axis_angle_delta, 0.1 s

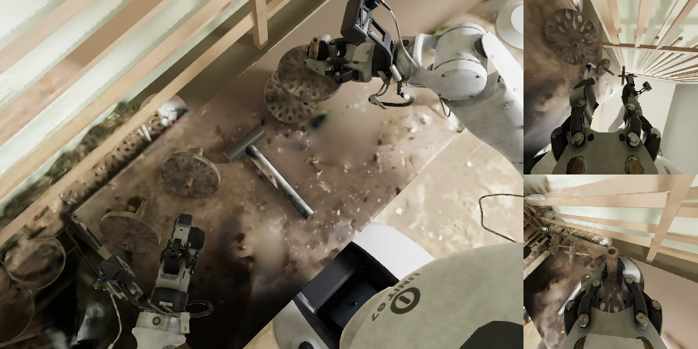R 464 -216 210, 79 55 -27, 52 -83 -19, 16. L 392 150 189, 61 -73 -30, 19 -23 95, 45. Camera 255 58 849, 17 -10 -98, -68 -73 -5

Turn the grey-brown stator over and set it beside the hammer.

right position: 0.1 3.0 1.3; rotation: 0.91 0.40 0.06 6.0; gripper: 0.0
left position: -0.5 -1.9 0.4; rotation: -0.90 -0.43 0.01 2.5; gripper: 4.6
